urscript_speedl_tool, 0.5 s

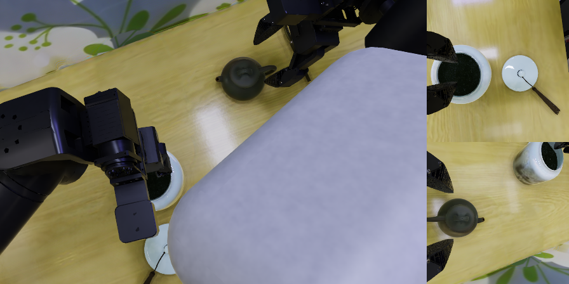R 90 763 276, -51 85 -12, -23 0 97, 72. L -114 740 62, 1 99 -14, -98 -2 -21, 30. Camera 879, 0 99 16, 100 0 0

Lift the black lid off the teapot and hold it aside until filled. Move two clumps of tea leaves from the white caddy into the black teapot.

speedl(in_tool([0.001, 0.000, 0.000, 0.00, 0.00, 0.00]), a=5) # right
rq_move(56) # right
speedl(in_tool([-0.004, 0.009, -0.001, -0.04, 0.03, 0.12]), a=5) # left
rq_move(171) # left
